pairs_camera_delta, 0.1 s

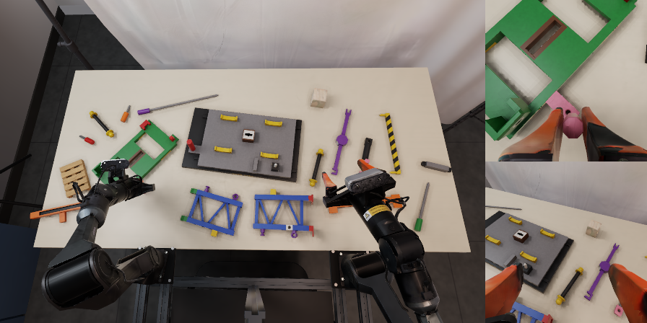R 248 25 715, -21 -63 75, 96 -29 3, 91. L -339 72 941, 7 -10 99, 100 -5 -7, 15. Camera 980, -3 -33 -94

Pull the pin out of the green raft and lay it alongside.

R: position x=+0 y=+0 z=+0 grip=-1 | L: position x=-3 y=-4 z=-4 rotation rx=+0.9 ry=-0.2 rz=-0.1 grip=-15
